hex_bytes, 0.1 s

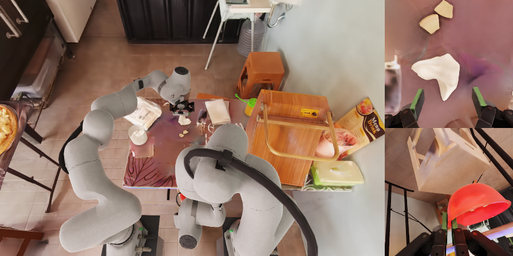R 45 1167 271, 14 77 62, -83 -26 50, 5. L -47 1083 764, -1 100 -5, -100 -1 2, 77. Camera 1124, 1 85 52, 100 -1 0

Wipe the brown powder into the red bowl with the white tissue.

81F8568077D28137C9FFF7FB7FF8378007F97FE1CA
